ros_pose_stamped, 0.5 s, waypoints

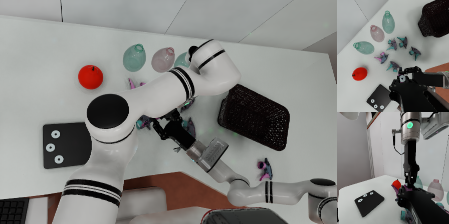R 333 -27 161, 73 66 -16, 67 -74 0, 31. L 338 -26 184, -1 -1 -100, -74 -67 1, 24. Camera 158 207 861, 24 -35 -91, -10 -94 34
right_pose: {position: {x: 0.3326, y: -0.0270, z: 0.1607}, orientation: {x: -0.711, y: -0.271, z: -0.605, w: 0.234}}
right_gripper: {position: 0.0310}
left_pose: {position: {x: 0.3377, y: -0.0263, z: 0.1843}, orientation: {x: 0.913, y: -0.407, z: -0.003, w: 0.004}}
left_gripper: {position: 0.0245}

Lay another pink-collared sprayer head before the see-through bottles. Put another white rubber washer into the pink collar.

right_pose: {position: {x: 0.3325, y: -0.0270, z: 0.1608}, orientation: {x: -0.711, y: -0.270, z: -0.606, w: 0.234}}
right_gripper: {position: 0.0000}
left_pose: {position: {x: 0.3376, y: -0.0257, z: 0.1839}, orientation: {x: 0.914, y: -0.406, z: -0.004, w: 0.003}}
left_gripper: {position: 0.0395}
